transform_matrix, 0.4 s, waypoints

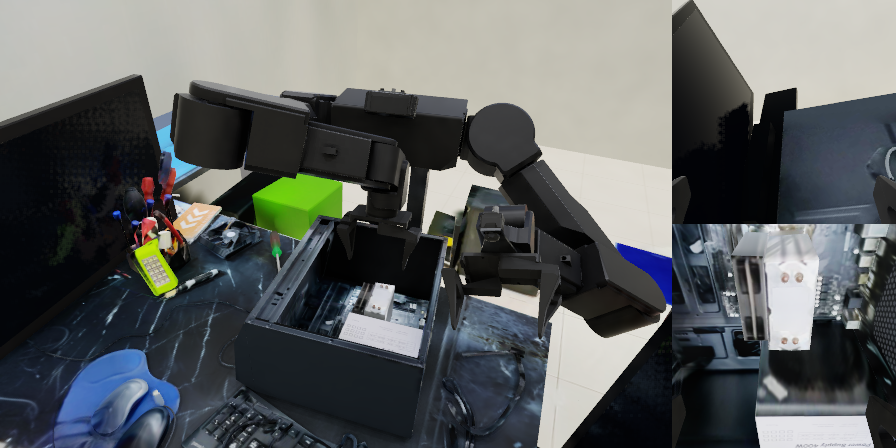R 344 20 241, 24 2 -97, 1 100 2, 100. L 539 217 333, 96 -2 -28, -10 -95 -29, 99. Base. Camera 958 141 744, -78 -26 -56, -31 95 0
right matrix: -0.971 0.015 0.237 0.344 0.020 1.000 0.019 0.020 -0.237 0.023 -0.971 0.241; gripper: 0.100
left matrix: 0.262 -0.104 0.959 0.539 -0.312 -0.950 -0.018 0.217 0.913 -0.294 -0.282 0.333; gripper: 0.099
base: 0.000 0.000 0.000

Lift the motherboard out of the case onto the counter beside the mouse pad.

right matrix: -0.970 0.028 0.240 0.342 0.033 0.999 0.016 0.020 -0.239 0.024 -0.971 0.163; gripper: 0.099
left matrix: 0.263 -0.105 0.959 0.539 -0.312 -0.950 -0.018 0.217 0.913 -0.295 -0.282 0.333
